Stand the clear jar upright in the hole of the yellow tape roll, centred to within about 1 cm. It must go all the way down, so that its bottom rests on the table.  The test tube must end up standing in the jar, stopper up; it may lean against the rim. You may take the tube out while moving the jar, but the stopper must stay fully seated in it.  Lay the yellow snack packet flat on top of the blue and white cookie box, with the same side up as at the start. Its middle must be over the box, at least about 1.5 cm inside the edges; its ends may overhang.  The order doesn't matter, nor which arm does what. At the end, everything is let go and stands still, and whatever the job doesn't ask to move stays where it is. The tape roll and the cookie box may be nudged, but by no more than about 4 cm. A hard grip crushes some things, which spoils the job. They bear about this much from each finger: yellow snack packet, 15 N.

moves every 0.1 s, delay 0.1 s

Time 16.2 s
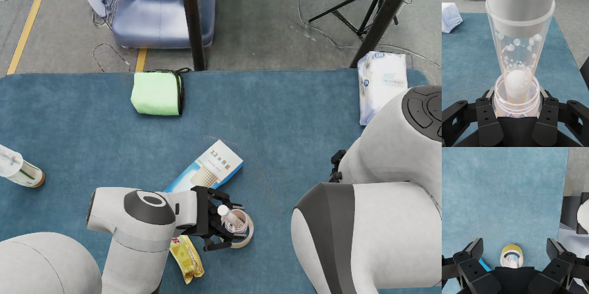C567 R546644282504600497502497400085e546559165 L504687284581558501502498400051e433555220

L503509501
L503508500
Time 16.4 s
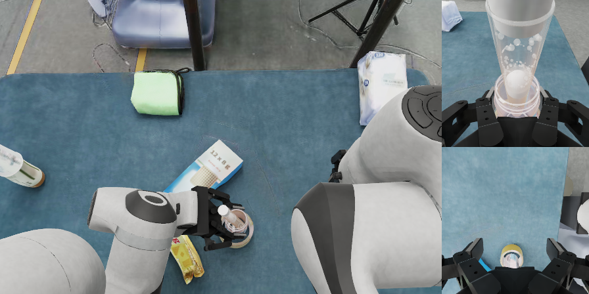C567 R546644282504600497502497400085e546559165 L504688284581558501502498400051e434555221

L502508500
L502508500
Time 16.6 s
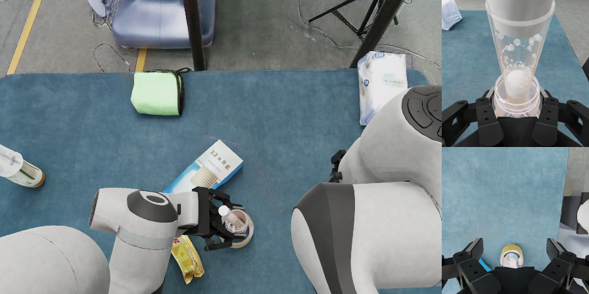C567 R546644282504600497502497400085e546559165 L504690284581559501502498400051e435556222

L502508500
L502508500
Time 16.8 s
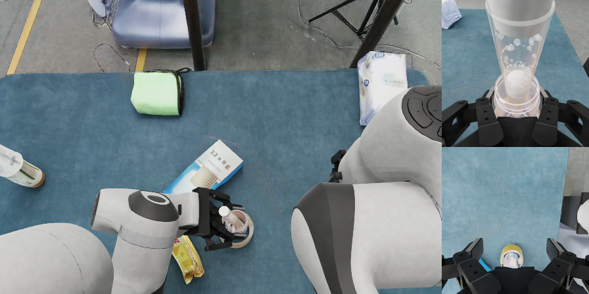C567 R546644282504600497502497400085e546559165 L504691284581559501502499400051e436556223

L502508499
L502507499
